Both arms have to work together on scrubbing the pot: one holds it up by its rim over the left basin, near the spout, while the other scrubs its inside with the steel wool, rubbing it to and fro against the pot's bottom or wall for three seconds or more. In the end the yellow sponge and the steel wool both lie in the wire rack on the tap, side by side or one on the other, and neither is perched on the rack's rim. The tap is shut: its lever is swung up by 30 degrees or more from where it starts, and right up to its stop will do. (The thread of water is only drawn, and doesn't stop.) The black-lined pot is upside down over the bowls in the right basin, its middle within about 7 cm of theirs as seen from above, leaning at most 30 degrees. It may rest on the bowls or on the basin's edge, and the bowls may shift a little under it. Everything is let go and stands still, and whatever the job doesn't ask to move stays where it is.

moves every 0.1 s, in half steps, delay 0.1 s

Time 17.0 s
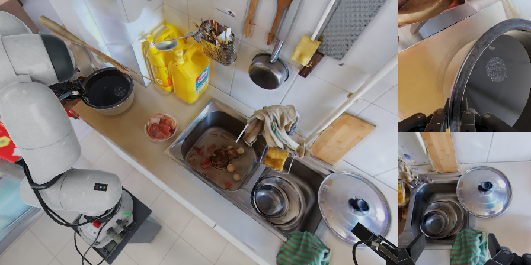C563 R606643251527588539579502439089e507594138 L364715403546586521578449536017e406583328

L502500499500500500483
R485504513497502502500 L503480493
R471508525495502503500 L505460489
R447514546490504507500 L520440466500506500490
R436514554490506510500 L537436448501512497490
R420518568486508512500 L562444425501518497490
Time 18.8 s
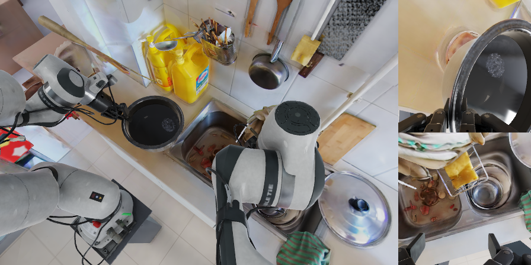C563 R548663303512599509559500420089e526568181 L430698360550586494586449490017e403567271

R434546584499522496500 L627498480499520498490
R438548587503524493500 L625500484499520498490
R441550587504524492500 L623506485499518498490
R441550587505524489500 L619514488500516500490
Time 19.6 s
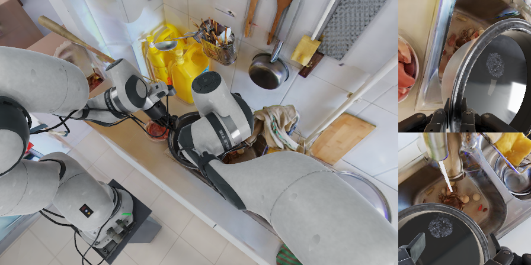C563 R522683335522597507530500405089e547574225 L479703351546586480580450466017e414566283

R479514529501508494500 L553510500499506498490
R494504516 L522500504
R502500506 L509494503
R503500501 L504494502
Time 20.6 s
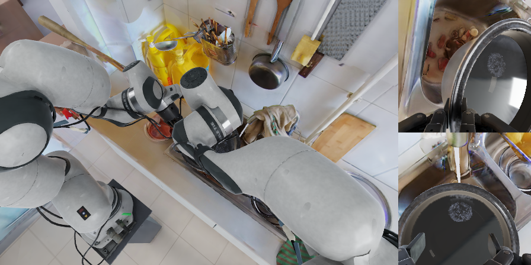C563 R519685341525597506525500403089e548579233 L488705351546586478578449463017e420566289

hold
R504528502
R508554504
R512598511
R517616515
R519620514
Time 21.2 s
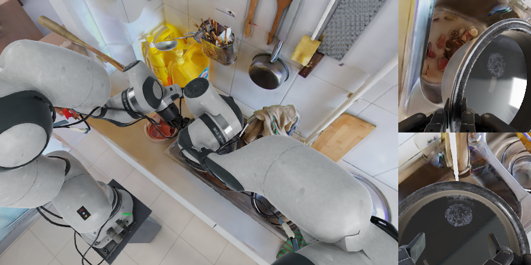C563 R521699341525597506525499403089e549582238 L488705351546586478578449463017e420566289

R515612511
R511586509
R510570508
R508546509
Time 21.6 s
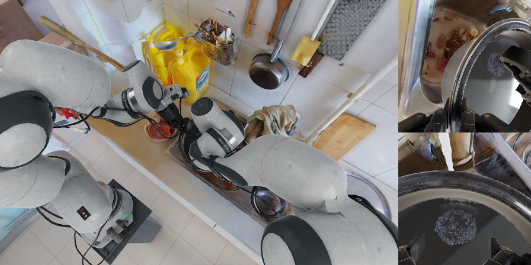C563 R525720342525597506526499403089e551591247 L488705351546586478578449463017e420566289

R507536507
R502520506501502502460
R501506504501502502460
R498498504500500500460
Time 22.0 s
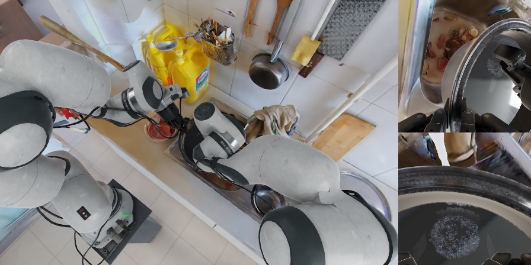C563 R526726343525597506525500403081e552594250 L488705351546586478578449463017e420566289

R498500501500500500460
R497500499500500500460
R500502500500500500465
R500502500500500500466
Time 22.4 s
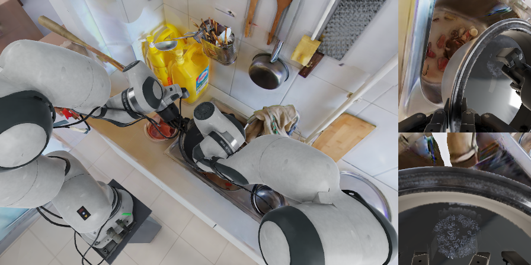C563 R526726343525597506525500403054e552594250 L488705351546586478578449463017e420566289

R500502500500500500466
R471504496
R444506493
R417504475
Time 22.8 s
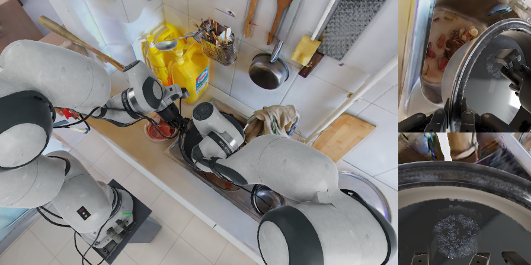C563 R523726343525597507525500403054e551594250 L488705351546586478578449463017e420566289

R414502460 L501498502
R453504464 L502496503
R491504477 L502496503
R544506518 L503496501
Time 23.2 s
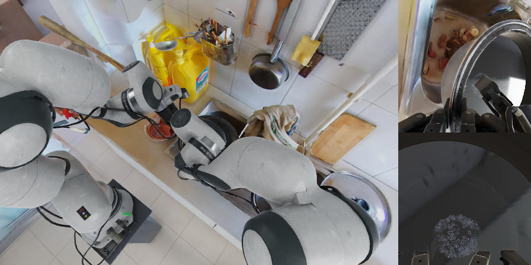C563 R510726337526596507525500403054e545593250 L487705351546586478578449463017e420566289

R568506545
R564506558
R543506551
R491502511
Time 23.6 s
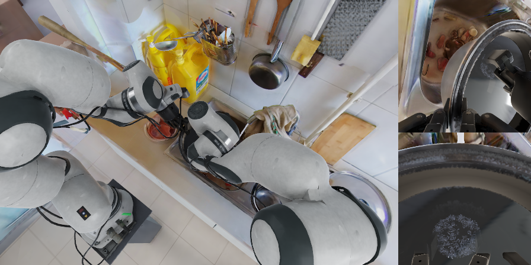C563 R522726346525596507525500403054e549595251 L488705351546586478578449463017e420566289

R459500480
R432502447
R427500434
R461502451 L502498503
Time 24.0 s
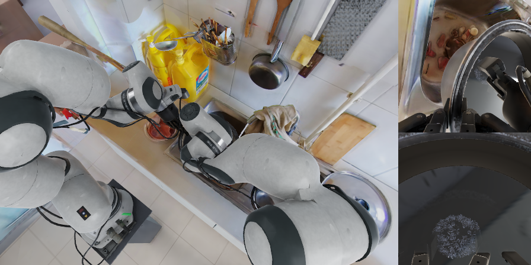C563 R514726341526596507525500403054e546595251 L487705350546586477578449463017e420566289

R492504474 L502498503
R541506520
R568506545
R566506556
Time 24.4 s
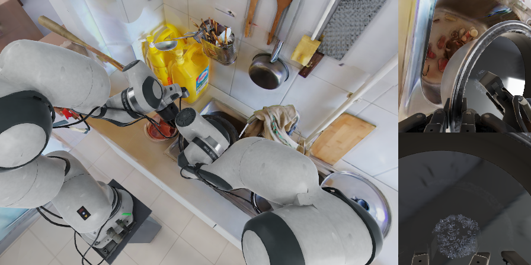C563 R515726340526596507525500403054e545593250 L488705351546586478578449463017e420566289

R543508551
R489502512
R459500480
R432502447
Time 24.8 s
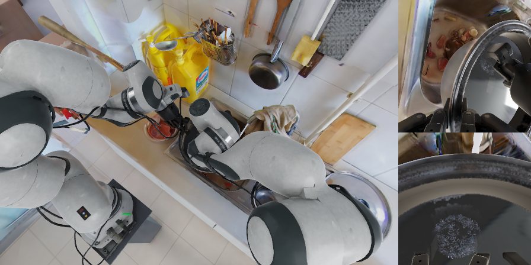C563 R521726347525596507525500403054e547596252 L488705351546586478578449463017e420566289

R427500434
R460502452 L501498504
R493504476
R541506520
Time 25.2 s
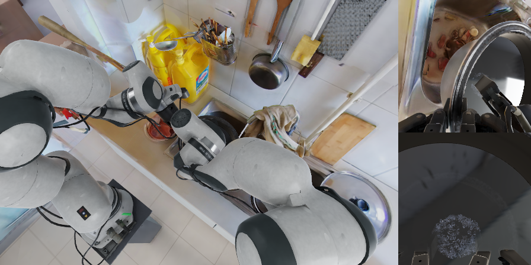C563 R510726337526596507525500403054e543592249 L488705351546586478578449463018e420566289

R568506545
R564506558
R543506551
R490502510
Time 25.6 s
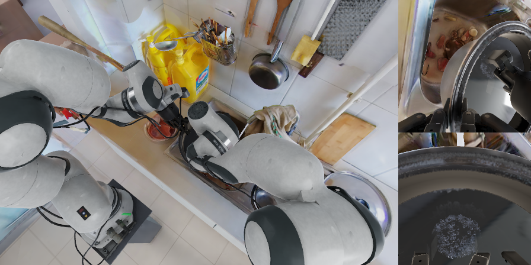C563 R522727346526596507525500403054e546594251 L488705351546586478578449463018e420566289

R459500480
R432502447
R427500434
R461502451 L502498503
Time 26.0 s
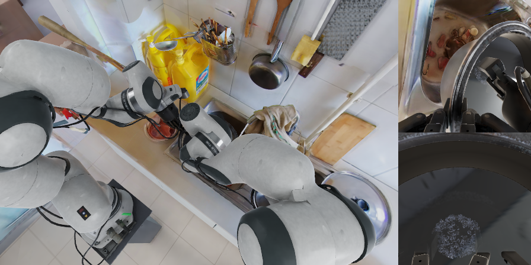C563 R514726341526596507525500403054e543594251 L487705350546586477578449463018e420566289

R493504476
R540506523
R566506546
R564506558 L499502496
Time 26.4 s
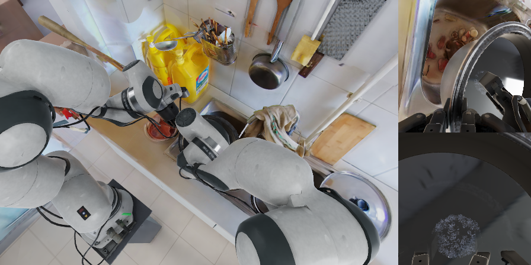C563 R513726338526596507525500403053e542592249 L488705351546586478578449463018e420566289

R544506550
R491502511
R459500480
R429500447
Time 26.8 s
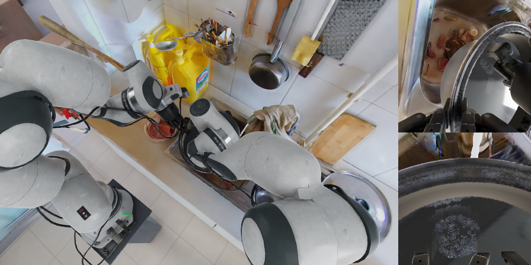C563 R521727347525596507525500403053e545595251 L488705351546586477578449463018e420566289

R427498434
R461500451 L502498503
R494504477 L502498503
R542506522
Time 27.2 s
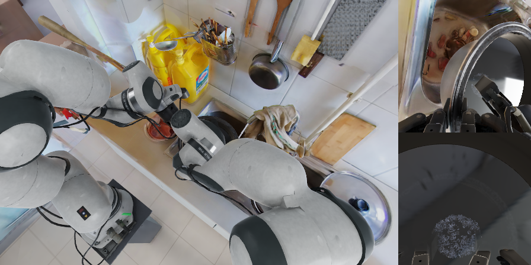C563 R510726337526596507525500403053e541592249 L488705351546586478578449463018e420566289

R566506546
R564506558
R543506551
R491502511
